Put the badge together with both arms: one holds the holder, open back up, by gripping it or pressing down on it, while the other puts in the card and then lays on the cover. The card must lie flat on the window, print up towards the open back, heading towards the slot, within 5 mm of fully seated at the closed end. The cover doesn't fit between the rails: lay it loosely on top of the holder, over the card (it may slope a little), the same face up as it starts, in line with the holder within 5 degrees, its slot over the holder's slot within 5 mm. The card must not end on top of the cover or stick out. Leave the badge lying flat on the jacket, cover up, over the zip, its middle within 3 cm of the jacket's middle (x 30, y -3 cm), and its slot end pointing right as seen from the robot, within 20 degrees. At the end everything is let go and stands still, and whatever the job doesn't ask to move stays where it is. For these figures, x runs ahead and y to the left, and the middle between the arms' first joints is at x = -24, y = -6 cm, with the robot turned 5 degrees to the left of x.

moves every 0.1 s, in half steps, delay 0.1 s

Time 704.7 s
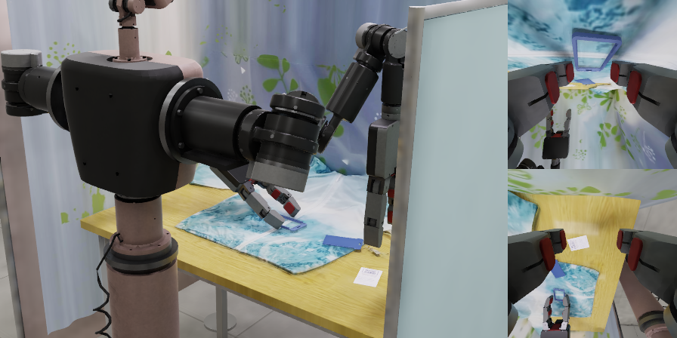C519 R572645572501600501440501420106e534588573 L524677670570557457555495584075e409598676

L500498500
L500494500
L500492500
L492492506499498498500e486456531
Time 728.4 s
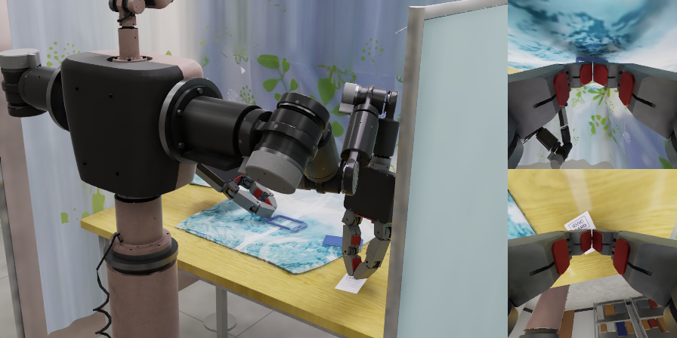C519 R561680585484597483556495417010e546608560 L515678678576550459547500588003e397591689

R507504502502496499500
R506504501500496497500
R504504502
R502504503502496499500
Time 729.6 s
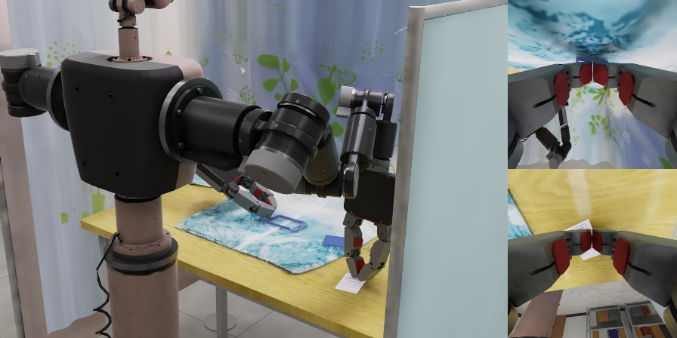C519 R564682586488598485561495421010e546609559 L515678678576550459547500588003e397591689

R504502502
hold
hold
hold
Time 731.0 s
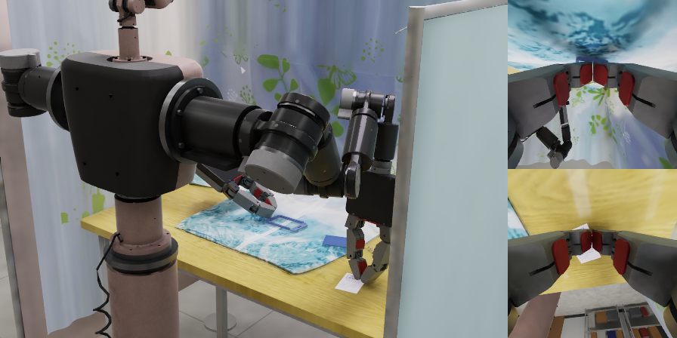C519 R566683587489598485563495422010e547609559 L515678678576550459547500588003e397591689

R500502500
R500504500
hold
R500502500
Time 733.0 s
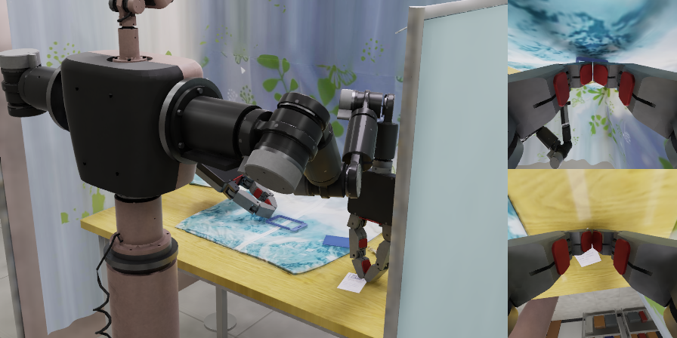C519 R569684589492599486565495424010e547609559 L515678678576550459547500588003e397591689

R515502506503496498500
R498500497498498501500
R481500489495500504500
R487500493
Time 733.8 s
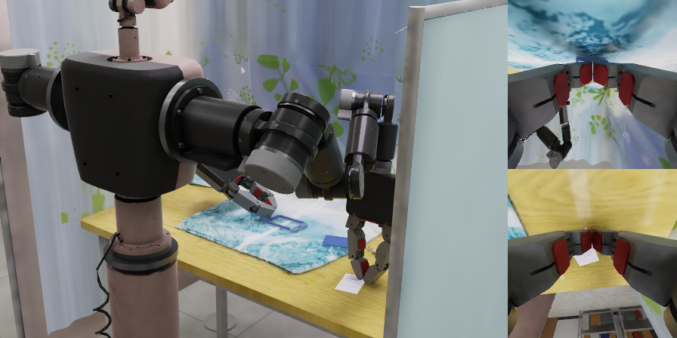C519 R567683587490598484567495426010e548609558 L515678678576550459547500588003e397591689

R477500487497502505500
R476500486497502505500
R477500487495500507500
R481500489495500504500
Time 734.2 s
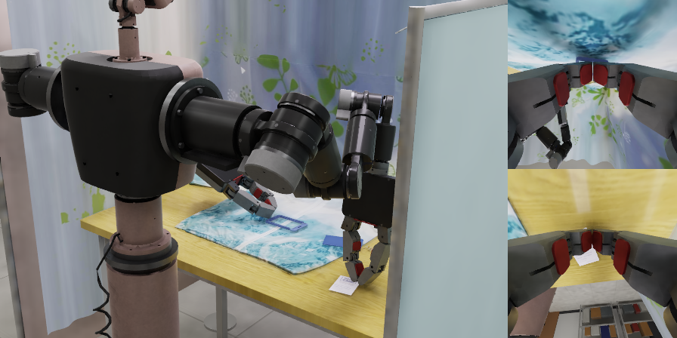C519 R562683584487597481567494426010e547609558 L515678678576550459547500588003e397591689

R487500493
R487502493497500502500
R485500491497500505500
R488500492
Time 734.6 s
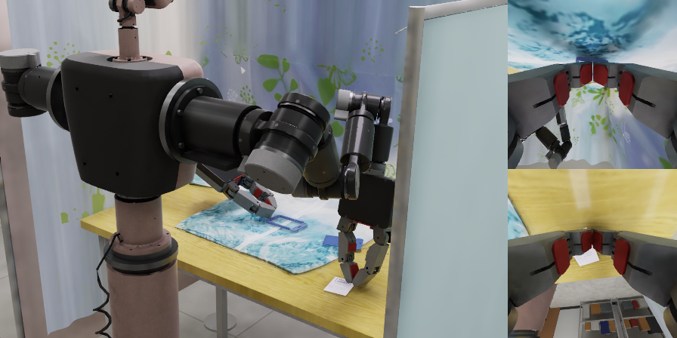C519 R559683582485596478567494426010e546610559 L515678678576550459547500588003e397591689

R487500493497500502500
R488500494497500502500
R489500493498500504500
R491500495
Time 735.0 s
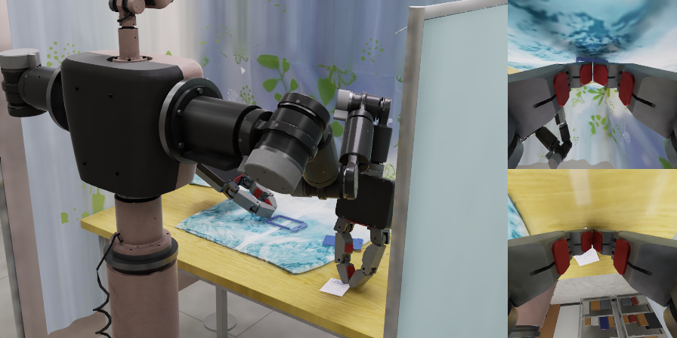C519 R557683581482596477568494427010e546610559 L515678678576550459547500588003e397591689

R492500496498500501500
R493502495
R495502497498502501500
R492500496
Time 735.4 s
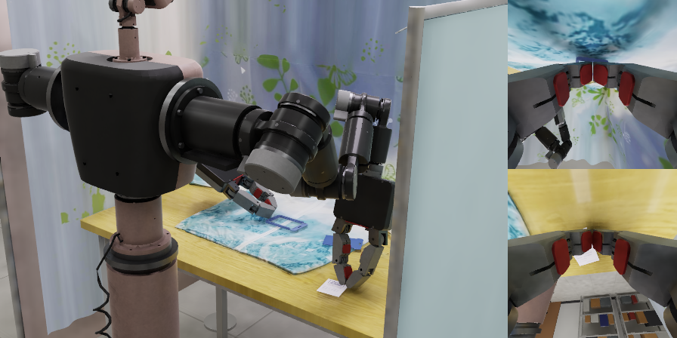C519 R555683580481595475568495427010e545610559 L515678678576550459547500588003e397591689

R492500496497500502500
R495502497
R498500497
R496500498
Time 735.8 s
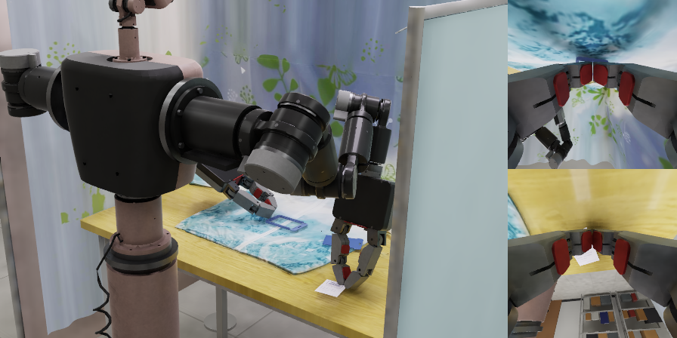C519 R554683579480594474567494426010e545610560 L515678678576550459547500588003e397591689

R495502497
R495502497498500501500
R495500497
R496500498
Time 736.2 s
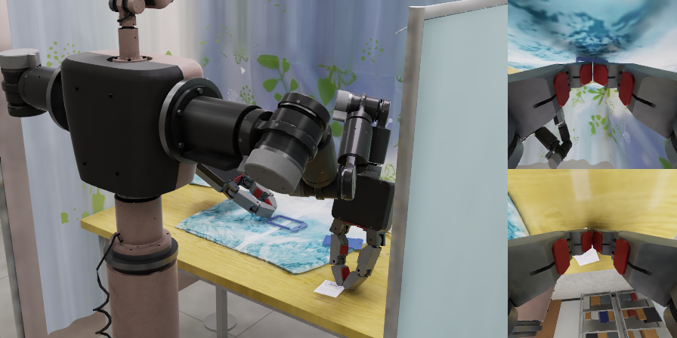C519 R553683578480594474568494427010e545610560 L515678678576550459547500588003e397591689

R496502498500500503500
R496500498
R496500498
R495500497498500501500
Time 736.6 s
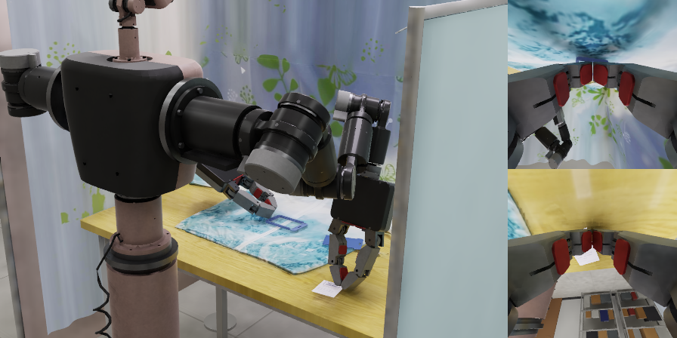C519 R552683578478594473568495426010e545610560 L515678678576550459547500588003e397591689

R496500498
hold
hold
hold
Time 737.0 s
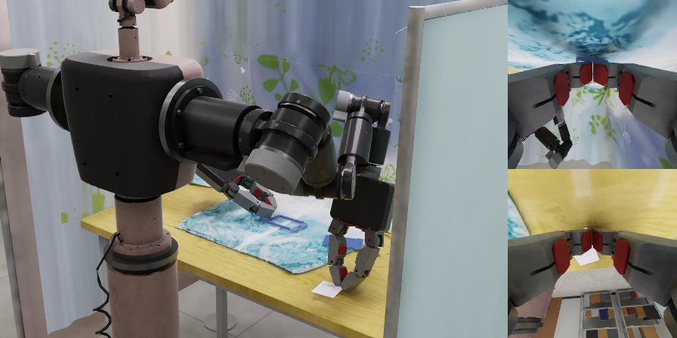C519 R552683577478594473568494427010e545610560 L515678678576550459547500588003e397591689

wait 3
R489500493497502502500
R479500486494504505500
R479500486495504507500
R480500488495506507500
R476500486495506507500
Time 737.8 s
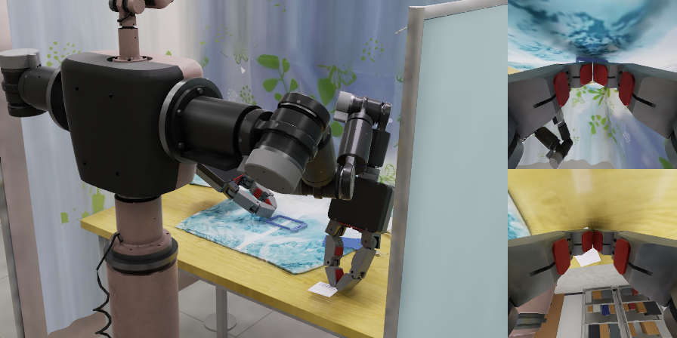C519 R548682576474592471566495425010e544610560 L515678678576550459547500588003e397591689

R500500500500500500500
R500500500
R502506503
R505502503
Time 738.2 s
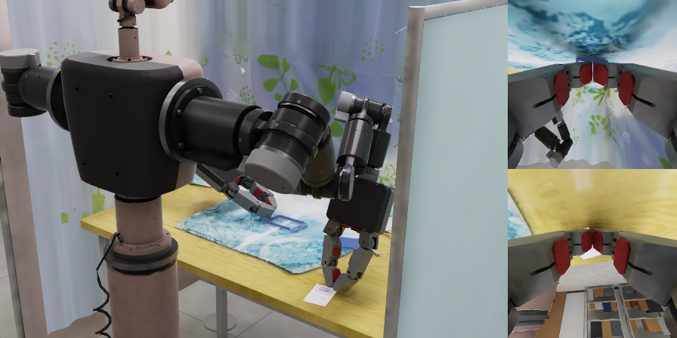C519 R547682575472591470565495424010e544610560 L515678678576550459547500588003e397591689

R504500502
hold
hold
hold
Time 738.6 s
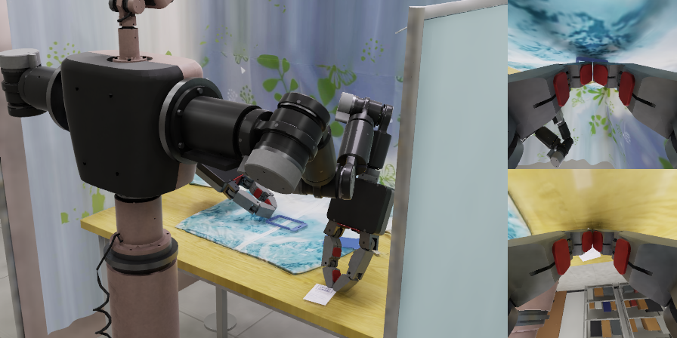C519 R547683575472591470565495424010e544610560 L515678678576550459547500588003e397591689

R496498498
R493498495
R487498493498502504500
R481500489495504507500
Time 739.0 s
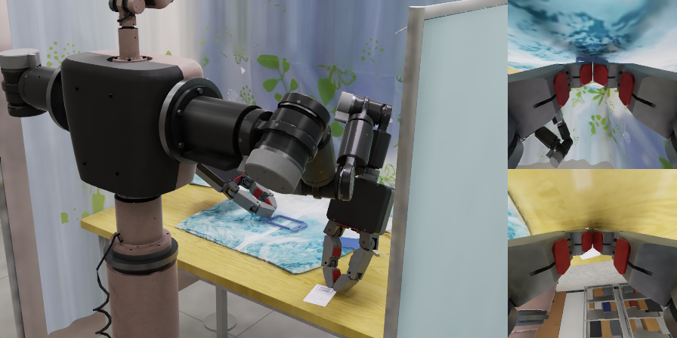C519 R546682574472591470565495424010e544610560 L515678678576550459547500588003e397591689

R480498488495506507500
R479498486495504507500
R479500486495504507500
R480500488494504505500
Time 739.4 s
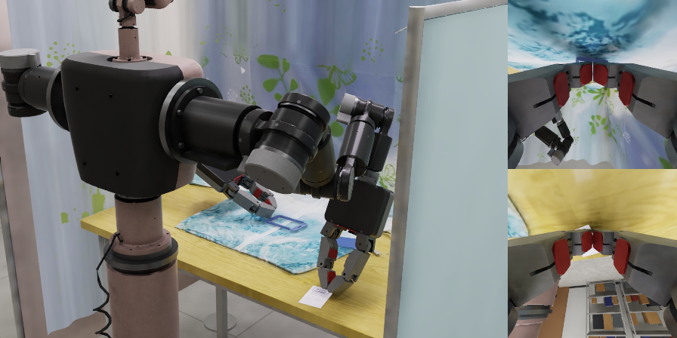C519 R543682572467589468563495422010e543611560 L515678678576550459547500588003e397591689

R488500494
R488500494498502504500
R487500493498504504500
R488500492497502502500
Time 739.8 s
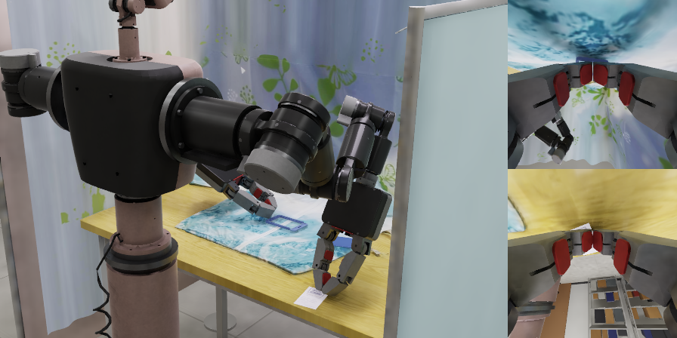C519 R540682570464587466561495421010e543611560 L515678678576550459547500588003e397591689

R488500492497502502500
R488498494498502504500e509504493
R488498494498502504500e511504491
R494500492
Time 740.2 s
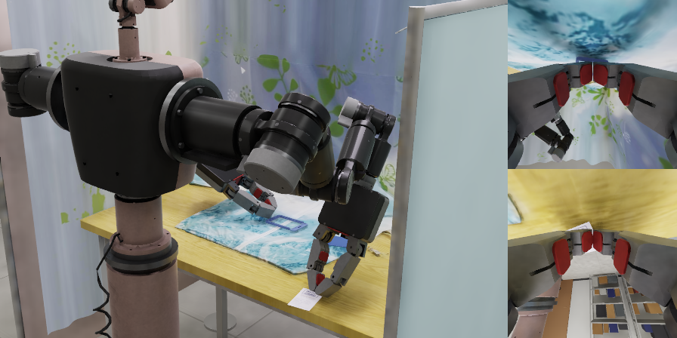C519 R536682569460585465560495420010e543612559 L515678678576550459547500588003e397591689

R493502495497502502500
R493500495
R493498495498502501500
R492500496500502503500
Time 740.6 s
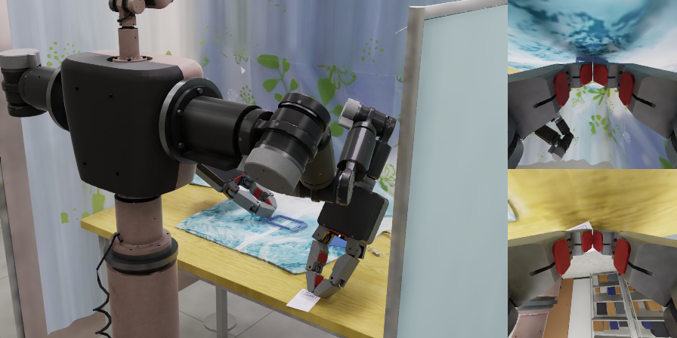C519 R535682567459584464560494420010e543612559 L515678678576550459547500588003e397591689

R493500498
R495500497498502501500
R498500497
R498500497
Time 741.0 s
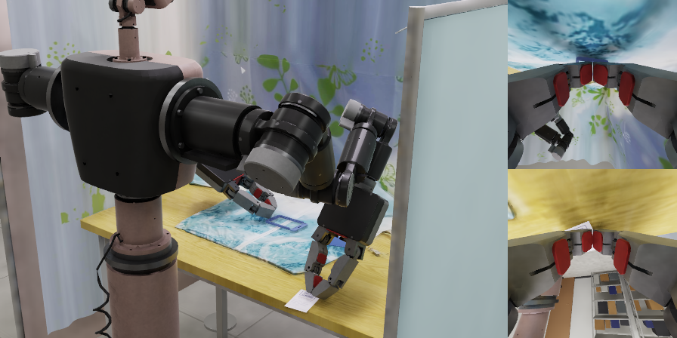C519 R534682567458583464559495419010e543613558 L515678678576550459547500588003e397591689

R496500498498500501500
R496500498e509500495
R496500498
R498502497498502501500
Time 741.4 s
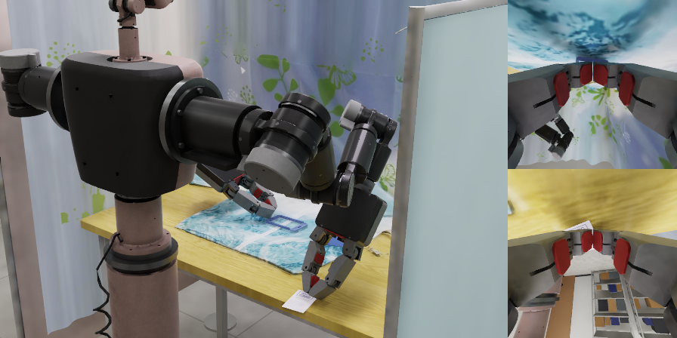C519 R532681566456582463558495419010e543613558 L515678678576550459547500588003e397591689

R495500497
R498500497
R498500497
R496500498500500503500
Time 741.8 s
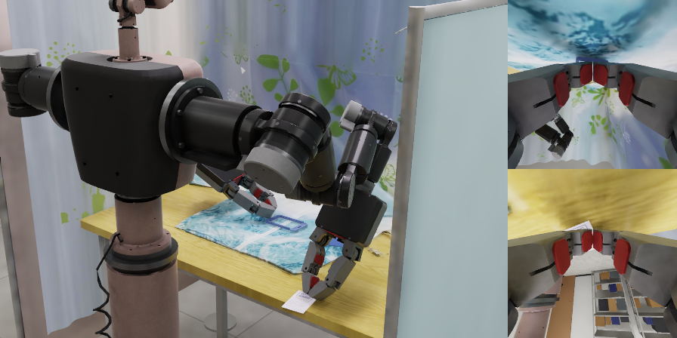C519 R532682565456582463558494419010e544614557 L515678678576550459547500588003e397591689

R495500497
R498500497
hold
hold
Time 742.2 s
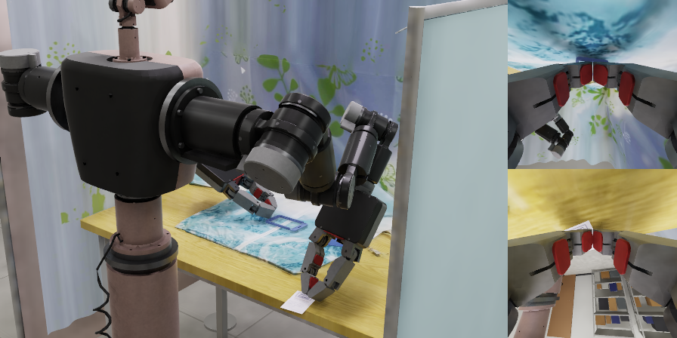C519 R531682565455581463558495419010e543614557 L515678678576550459547500588003e397591689

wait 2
R496500495
R493500491
R494500492
R493500495
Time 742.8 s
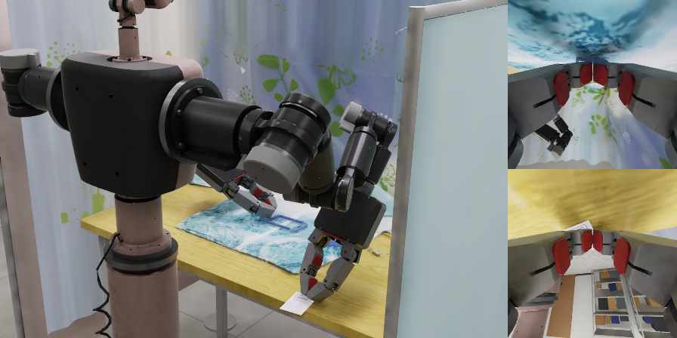C519 R530682564455581463558495419010e542615557 L515678678576550459547500588003e397591689

R493500495
R495500494
R496500495
hold
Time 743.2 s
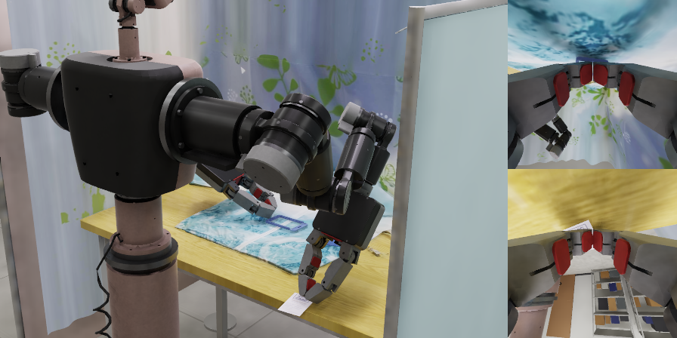C519 R530682563455581463558495419010e541616556 L515678678576550459547500588003e397591689

Re509500495
R501496502e512498496
R502492503
R502484509
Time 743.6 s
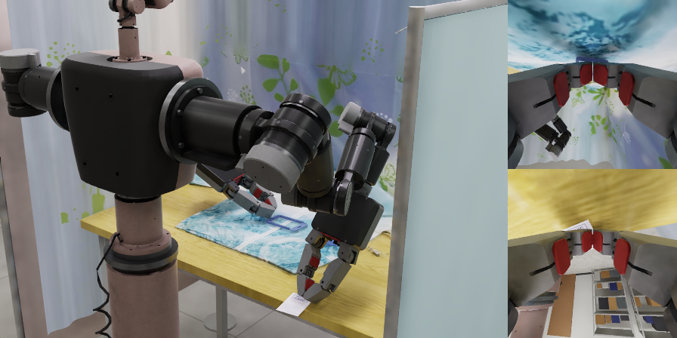C519 R529681563454581463558495418010e542616556 L515678678576550459547500588003e397591689

R504480515
R502488509
R500496503
hold
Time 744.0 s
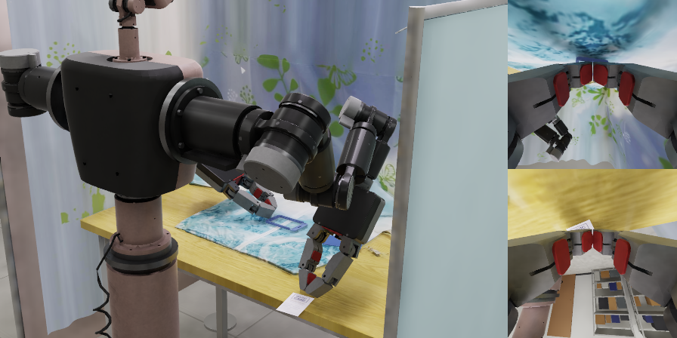C519 R530679564455581463558495419010e543614557 L515678678576550459547500588003e397591689

hold
R491496495498492501540
R483496491500484503540
R481496492501482504540
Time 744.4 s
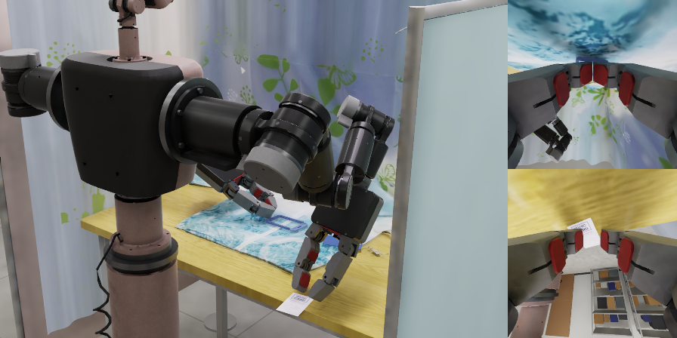C519 R529678564456581461560495421044e542614558 L515678678576550459547500588003e397591689

R484496492500486503528
R485496491501486502511
R487498493501486502500
R487498493500488503500e506506495
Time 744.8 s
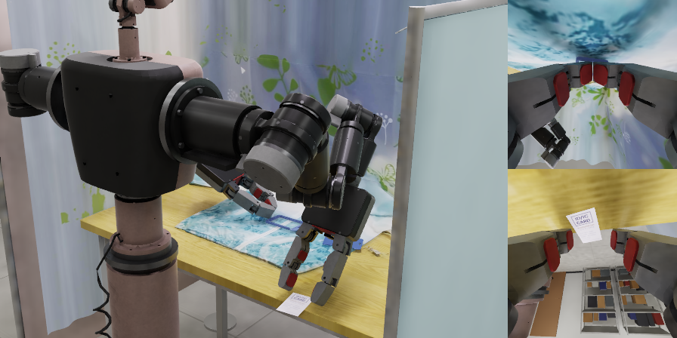C519 R525677562459580456569496428079e539615559 L515678678576550459547500588003e397591689

R488498494500490503500e511504491
R492498493500490500500
R492498493501490502500
R492500496501492502500
